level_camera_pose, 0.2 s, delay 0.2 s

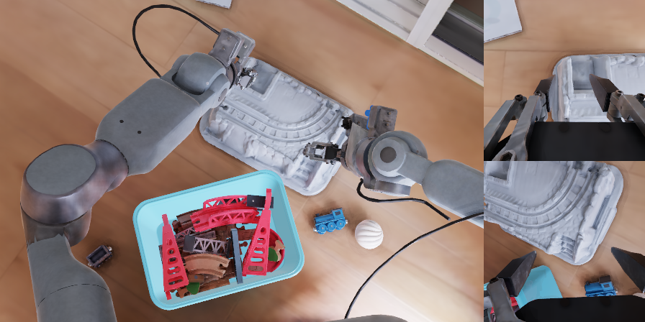R 174 1327 338, -28 93 25, 94 31 -11, 101. L 3 1318 534, 26 86 44, 86 1 -52, 47. Camera 1445, 0 97 24, 100 0 0
R543832334472593525594531489101 L501830384526586544586501448047

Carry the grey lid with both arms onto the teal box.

R544832335472593525594531487101 L501830384525586544586500450046
